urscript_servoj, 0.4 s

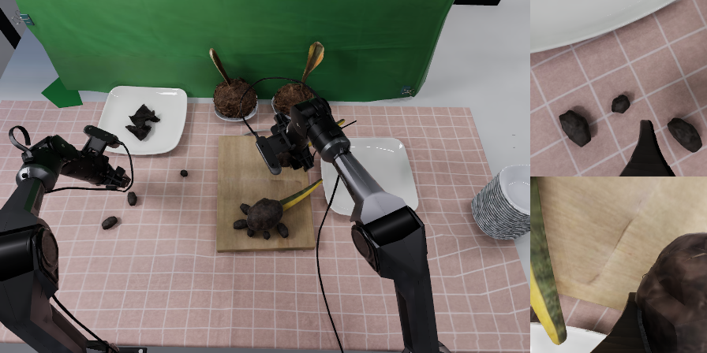R joints 26 130 -125 1 71 -96, 477 -57 106, 26 14 -96, 81 51 29, 65. L joints 15 107 -75 -23 50 54, 412 350 75, 31 -21 -93, -43 -90 5, 44. Camera -28 0 863, 50 -1 -87, 2 -100 2
servoj([0.4501, 2.2754, -2.1848, 0.0097, 1.2344, -1.6692]) # right
rq_move(88) # right
servoj([0.2662, 1.8680, -1.3124, -0.4023, 0.8683, 0.9500]) # left
rq_move(143) # left

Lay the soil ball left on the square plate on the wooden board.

servoj([0.6174, 2.4707, -2.4256, 0.0149, 1.2545, -1.7103]) # right
rq_move(114) # right
servoj([0.3488, 1.9692, -1.3554, -0.4946, 0.8083, 1.1995]) # left
rq_move(141) # left
